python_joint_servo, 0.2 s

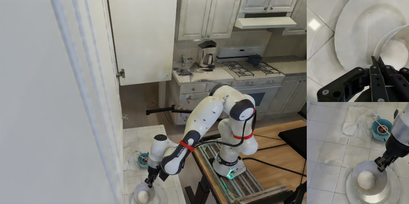R joints 7 11 -4 -138 37 160 18, 544 34 93, 24 21 -95, 72 62 32, 4. Camera 656 510 1082, -21 -77 -60, -96 26 0
arm.servo_j([0.120, 0.187, -0.068, -2.413, 0.652, 2.798, 0.311])
arm.gripper.move(0.004)

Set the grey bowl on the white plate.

arm.servo_j([0.130, 0.156, -0.051, -2.460, 0.683, 2.827, 0.315])
arm.gripper.move(0.000)
